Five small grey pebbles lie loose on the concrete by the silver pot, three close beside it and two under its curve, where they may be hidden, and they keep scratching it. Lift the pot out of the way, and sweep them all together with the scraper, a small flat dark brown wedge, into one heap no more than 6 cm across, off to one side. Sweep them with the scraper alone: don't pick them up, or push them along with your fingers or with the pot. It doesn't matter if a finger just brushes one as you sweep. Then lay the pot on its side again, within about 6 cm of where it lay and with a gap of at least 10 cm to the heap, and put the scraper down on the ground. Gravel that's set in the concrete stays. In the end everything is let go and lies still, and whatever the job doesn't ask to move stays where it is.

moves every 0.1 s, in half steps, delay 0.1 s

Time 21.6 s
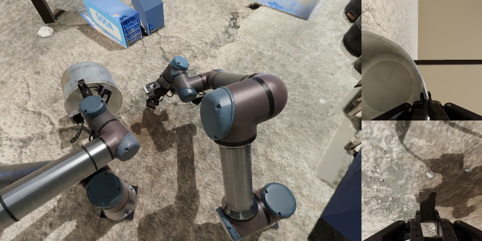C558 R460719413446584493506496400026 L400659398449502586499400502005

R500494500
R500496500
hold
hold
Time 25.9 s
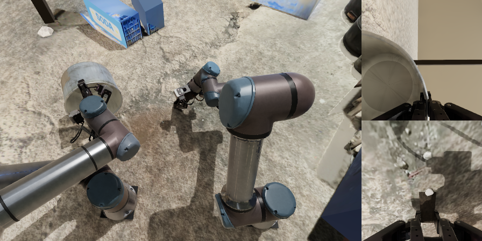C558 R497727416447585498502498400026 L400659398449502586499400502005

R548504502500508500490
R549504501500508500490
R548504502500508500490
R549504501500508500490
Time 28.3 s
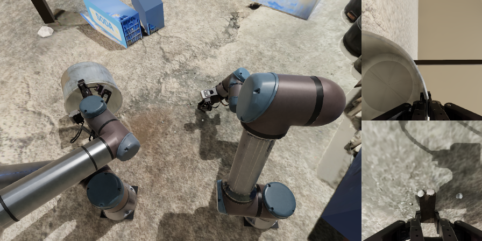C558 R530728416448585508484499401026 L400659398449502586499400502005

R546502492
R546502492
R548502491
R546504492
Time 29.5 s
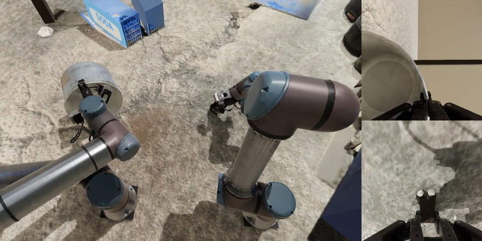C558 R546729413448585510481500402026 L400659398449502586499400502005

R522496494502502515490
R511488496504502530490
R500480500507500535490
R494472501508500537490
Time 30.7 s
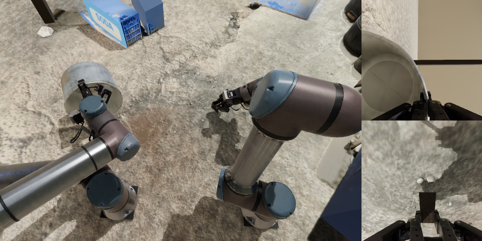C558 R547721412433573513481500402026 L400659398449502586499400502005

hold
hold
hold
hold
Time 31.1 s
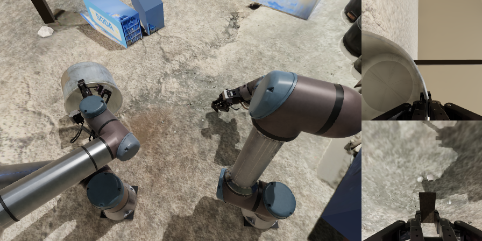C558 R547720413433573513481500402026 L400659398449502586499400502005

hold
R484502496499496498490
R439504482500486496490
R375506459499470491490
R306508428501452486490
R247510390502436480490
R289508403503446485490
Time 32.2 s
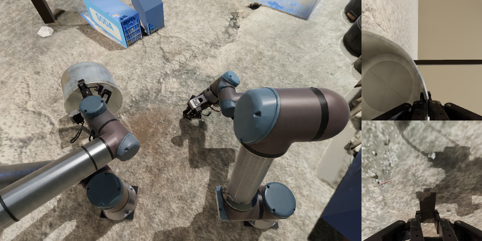C558 R506721394441580492517502401026 L400659398449502586499400502005

R336504361506454487490
R365504379506462490490
R405504412505472493490
R443504445502482496490
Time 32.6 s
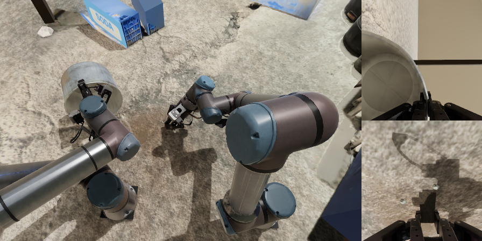C558 R484721377448584483537504407026 L400659398449502586499400502005

R471502470501490497490
R487502485
R494502494
R498504497
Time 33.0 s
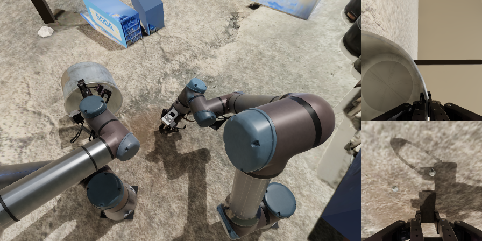C558 R480721373449584481541504409026 L400659398449502586499400502005

hold
hold
hold
hold
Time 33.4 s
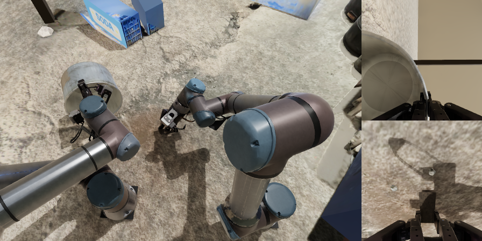C558 R480722373450584480541503409026 L400659398449502586499400502005

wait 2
R505510504
R510520506502502499490
R514528508
R519530510
R524528509
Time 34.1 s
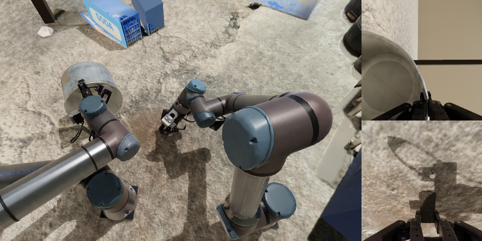C558 R481723374450584481541504409026 L400659398449502586499400502005

R527522510
R529516511
R534510510
R535506512
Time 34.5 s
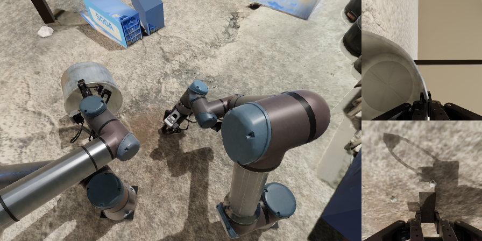C558 R484726376450585482540504409026 L400659398449502586499400502005

R539504512
R543502514
R544500516
R539500512
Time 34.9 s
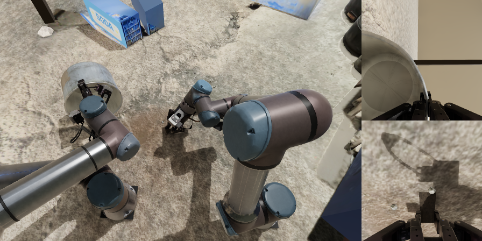C558 R488727377450585481540504409026 L400659398449502586499400502005

R539500512
R540500514
R540500514
R543500514
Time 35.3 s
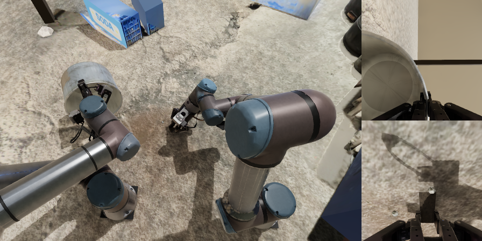C558 R494727379450585481540504409026 L400659398449502586499400502005

R544500516
R544502516
R538500513
R540500514497500499490
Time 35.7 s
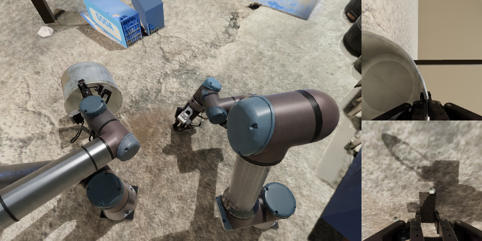C558 R498727381450585481540504409026 L400659398449502586499400502005

R540500514
R540500514
R542500517498498501490
R543500519
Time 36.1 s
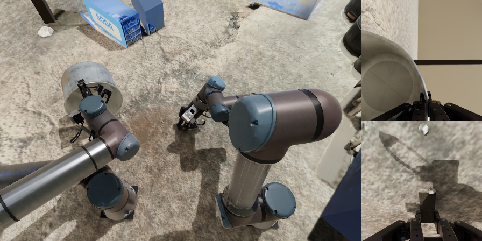C558 R503728382450584480540503409026 L400659398449502586499400502005

R543500519
R538498517500498500490
R538498517
R540498516499496498490
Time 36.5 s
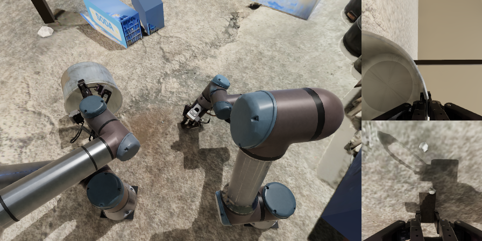C558 R508728385450584479541502409026 L400659398449502586499400502005

R540498516
R542500517500494500490
R543500519
R543500519
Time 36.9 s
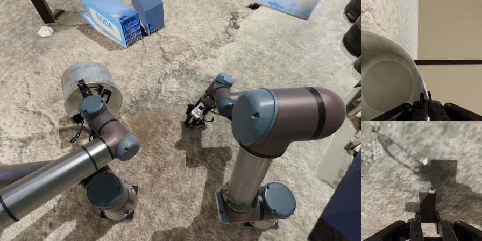C558 R513728386451584479543502410026 L400659398449502586499400502005

R543500519500494500490
R543500519
R541500518
R543500519500494500490
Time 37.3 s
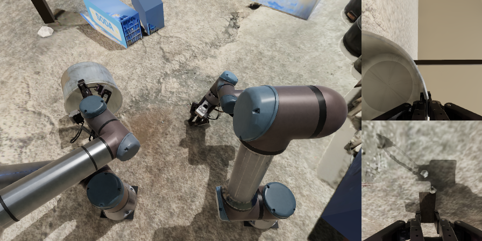C558 R518728389451584477545502411026 L400659398449502586499400502005

R543500519500494500490
R543500519500494500490
R543500519500492500490
R544500521500492500490
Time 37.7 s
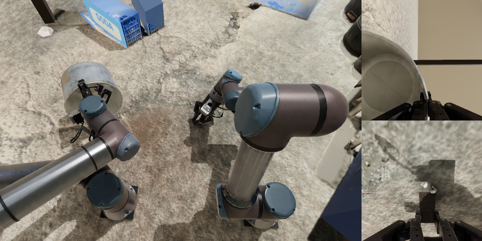C558 R524728391452584476547502412026 L400659398449502586499400502005

R542500520500492500490
R542500520500492500490
R543500522500492500490
R540500521500492500490
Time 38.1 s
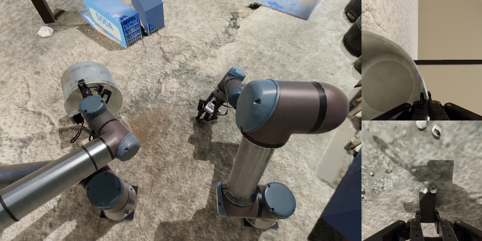C558 R529728394453584475550502413026 L400659398449502586499400502005

R541502523499492498490
R541502523499494498490
R541502523499494498490
R541502523
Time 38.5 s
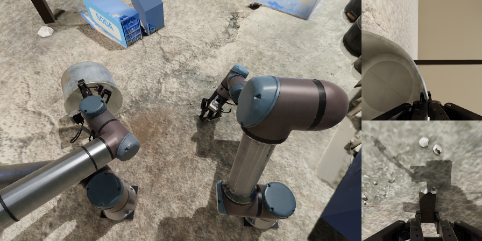C558 R533728396454585473553502415026 L400659398449502586499400502005

R541502523500494500490
R541502523
R541502523
R542500524
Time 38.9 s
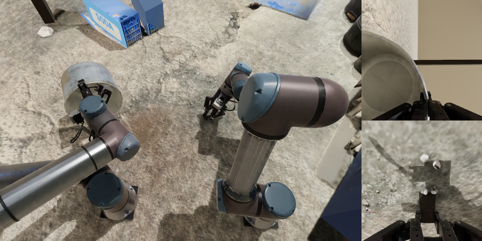C558 R538729399454585472554501416026 L400659398449502586499400502005

R539500524500496500490
R540500525
R540500525
R540502525
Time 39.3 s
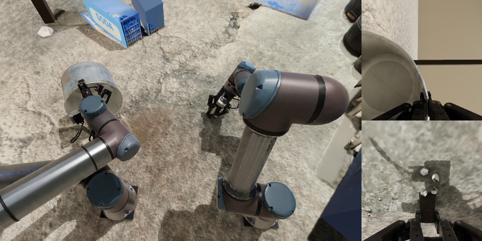C558 R543729402455585472555502417026 L400659398449502586499400502005

R535502521
R524494514491498512490
R514486508483498526490
R501478502480500530490
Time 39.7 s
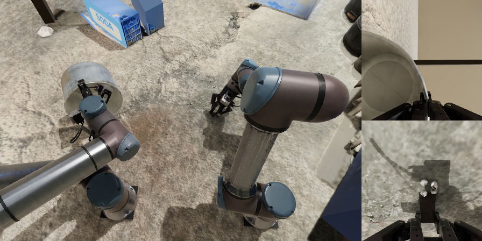C558 R547729404454584470556501417026 L400659398449502586499400502005

R495470499479500531490
R491464496485500522490
R491458496490500515490
R491454496493500508490
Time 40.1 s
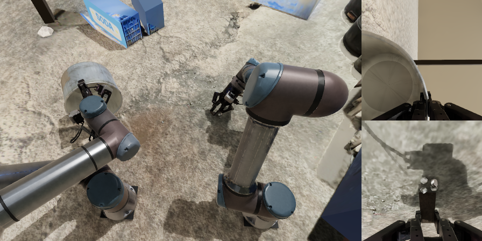C558 R546725404444574463556501417026 L400659398449502586499400502005

R491452496
R491448496
R494456497
R494468497
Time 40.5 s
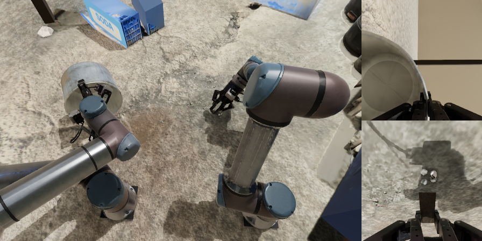C558 R546720403443572462556501417026 L400659398449502586499400502005

R496478498
R497486499
R498492501
R498494501
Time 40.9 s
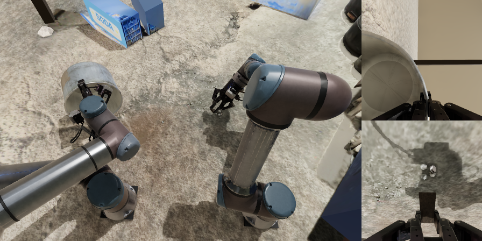C558 R545718403443572462556501417026 L400659398449502586499400502005

R498496501
R498496501
hold
hold
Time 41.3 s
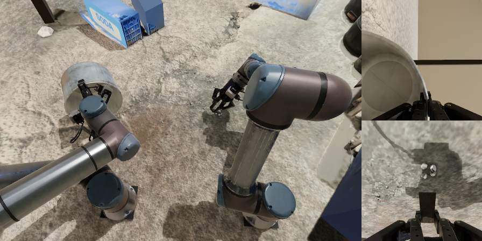C558 R545717403443573462556501417026 L400659398449502586499400502005

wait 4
R496502500
R481506504502502496490
R458512508502506492490
R429520513504508486490
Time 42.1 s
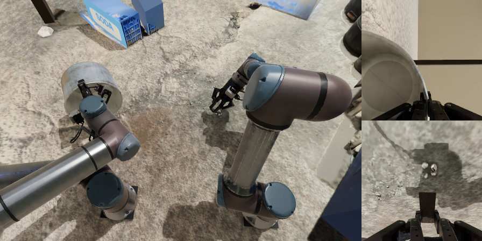C558 R544717404443573463556501417026 L400659398449502586499400502005

R399524513503512482490
R369528513504516479490
R339528510506518478490
R316526502509522479490
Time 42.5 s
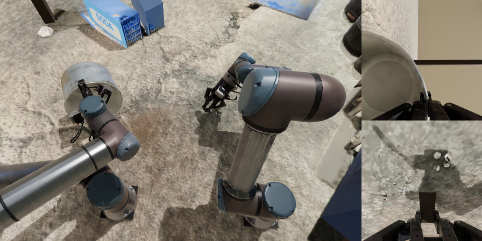C558 R531720406447578467551499414026 L400659398449502586499400502005

R296524491510524481490
R282516479510526485490
R273510463509528488490
R272502450508528493490
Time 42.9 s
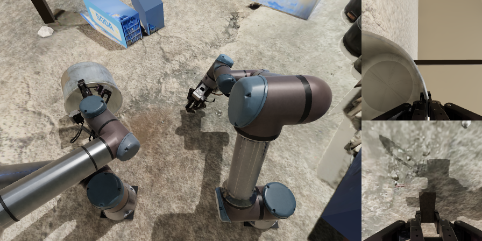C558 R507722405451584476542499409026 L400659398449502586499400502005

R276496436508526498490
R288490426506526503490
R308486420506522506490
R334486421504520507490
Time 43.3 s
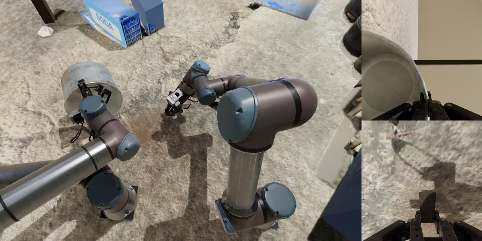C558 R480721398449585485532502405026 L400659398449502586499400502005

R366486428501516506490
R402490443499512505490
R437496460499508503490
R465500476
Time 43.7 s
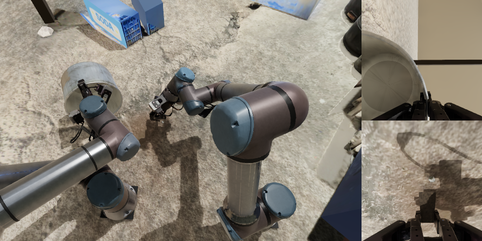C558 R465719390446584489526503403026 L400659398449502586499400502005

R483504487
R493506492
R497506495
R500506496
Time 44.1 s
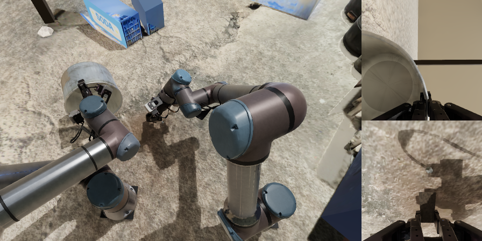C558 R462718389446583489525504403026 L400659398449502586499400502005

R501506497
R502504499
hold
hold
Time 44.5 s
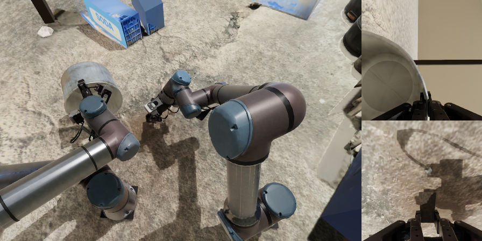C558 R462719389446583489525503403026 L400659398449502586499400502005

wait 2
R505510501
R508522502
R514532504
R514540504
R511532503
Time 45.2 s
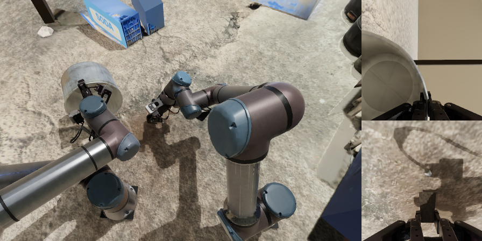C558 R463721389446584489525503403026 L400659398449502586499400502005

R516526504
R519522505
R525514507
R527510507
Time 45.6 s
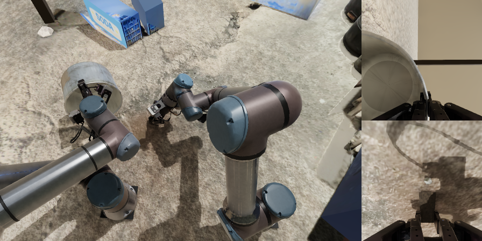C558 R465725389446584489525503403026 L400659398449502586499400502005

R533506509
R536502509
R540500509
R543498510
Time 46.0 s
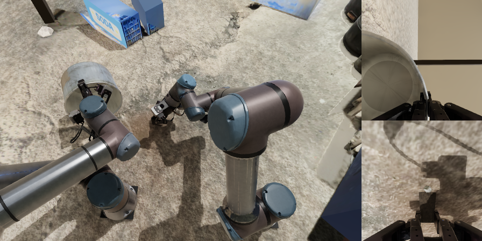C558 R469726390446583489525503403026 L400659398449502586499400502005

R545498511
R537496508
R538496510
R538496510
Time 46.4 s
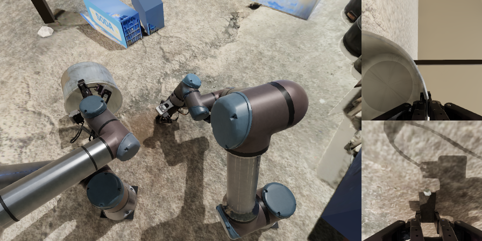C558 R475727391446584489525503403026 L400659398449502586499400502005

R543498510
R536498509
R537498508
R538496510501498502490
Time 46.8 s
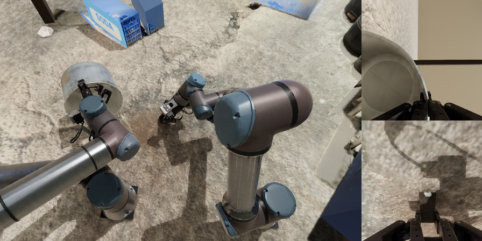C558 R480727392446584489525503403026 L400659398449502586499400502005

R543496510
R536496509
R537498508
R538498510
